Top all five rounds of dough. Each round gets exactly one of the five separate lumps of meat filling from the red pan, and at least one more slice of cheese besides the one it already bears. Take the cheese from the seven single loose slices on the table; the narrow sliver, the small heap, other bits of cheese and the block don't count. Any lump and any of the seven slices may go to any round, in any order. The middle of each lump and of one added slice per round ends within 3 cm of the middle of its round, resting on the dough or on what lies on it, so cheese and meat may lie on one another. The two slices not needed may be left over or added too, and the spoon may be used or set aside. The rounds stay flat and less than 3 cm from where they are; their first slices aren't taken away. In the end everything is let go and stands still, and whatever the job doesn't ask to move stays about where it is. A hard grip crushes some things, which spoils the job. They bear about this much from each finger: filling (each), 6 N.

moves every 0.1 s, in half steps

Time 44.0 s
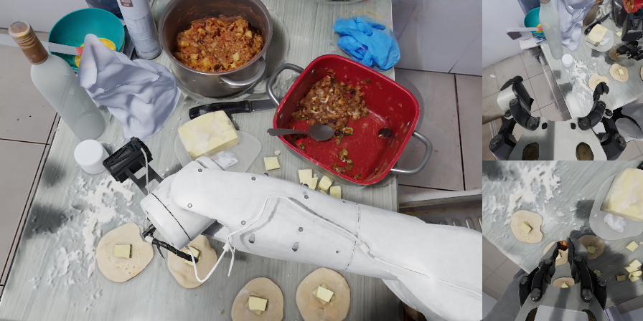C567 R467680305470591528571501571018e561622268 L403638308539558571586504449121e372654203

R395532430500466498500
R402538435500466498500
R410542438500468498500
R440552460500476498500
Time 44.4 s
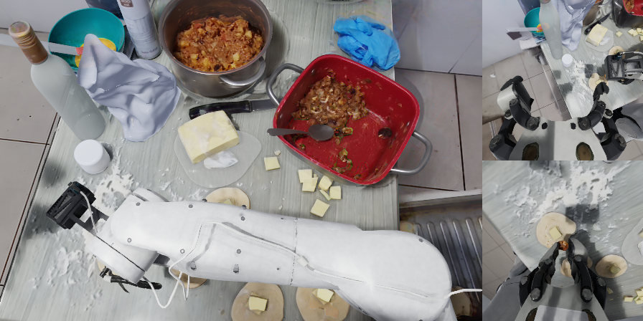C567 R448688293465591521552500585017e547625268 L403638308539558571586504449121e372654203

R462560473498480498500
R484554490498490498500
R493542495
R498522498
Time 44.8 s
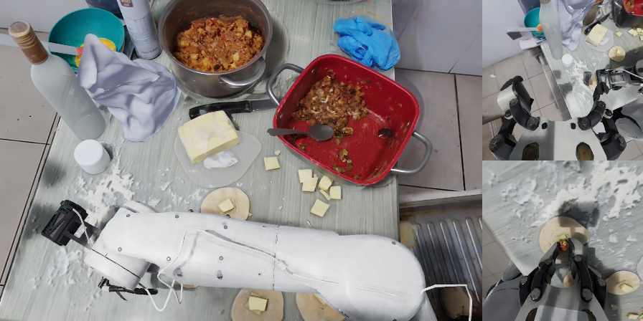C567 R445697290465592518546501589017e543630267 L403638308539558571586504449121e372654203

R500508498e500516500
Re500512500
hold
hold
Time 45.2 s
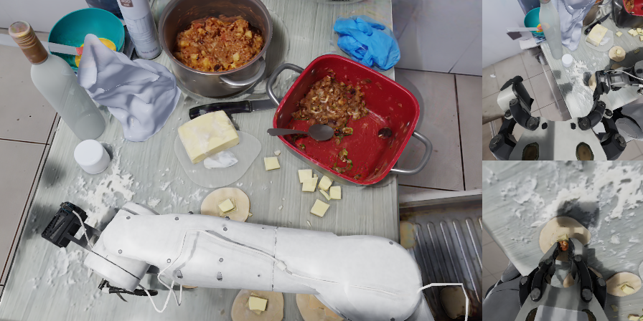C567 R445698290465592518546501589017e543631267 L403638308539558571586504449121e372654203

hold
R500500502500500500512
R500500502500500500512
R500500500500500500508
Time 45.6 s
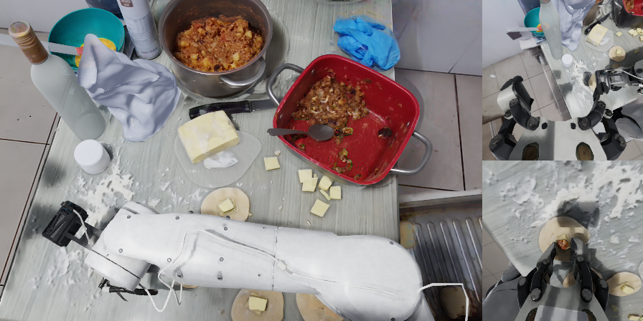C567 R445698290465592518546501589027e543631267 L403638308539558571586504449121e372654203

hold
hold
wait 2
R505474503
R509450505502502500500
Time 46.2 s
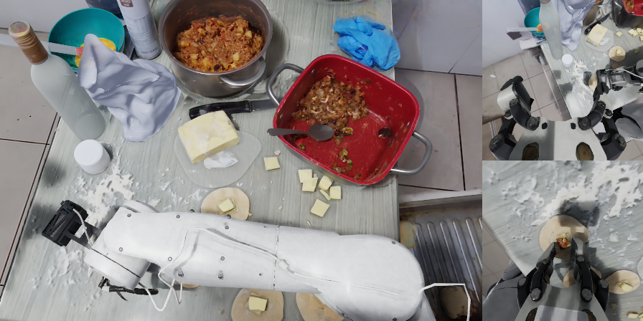C567 R446695291465592517547501588028e545630267 L403638308539558571586504449121e372654203

R539432531504506501500
R568428549507510503500
R597442571507514503500
R605458572507512503500
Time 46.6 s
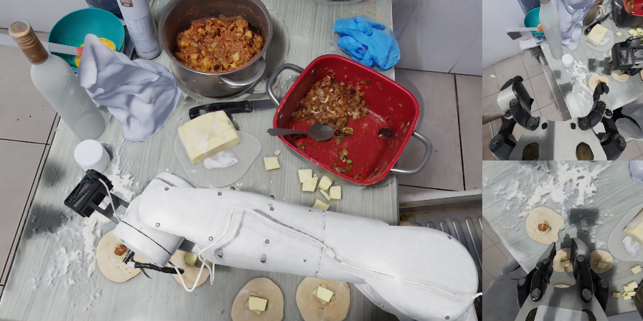C567 R460683301465591523553499585028e557624268 L403638308539558571586504449121e372654203

R612466575506512501500
R612464575506512501500
R610464575507512503500
R612464577507514503500
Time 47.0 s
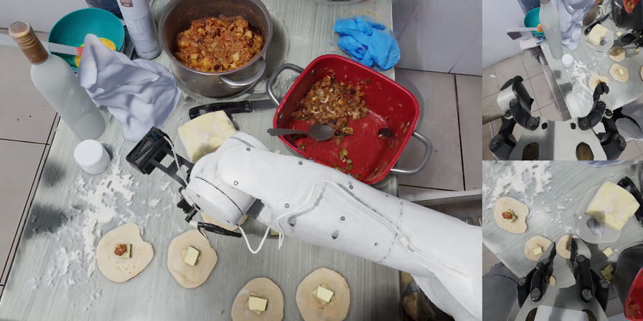C567 R483677316466589529560496580028e575622267 L403638308539558571586504449121e372654203

R612464575506514501500
R610464575506514501500
R612468579506514501500
R614470579506514501500
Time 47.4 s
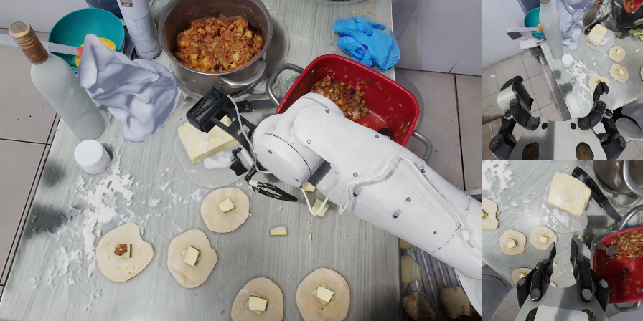C567 R505670331468588536566494575028e587621263 L403638308539558571586504449121e372654203

R616476578506514501500
R616482578506514501500
R617498580506516501500
R616508578506516501500
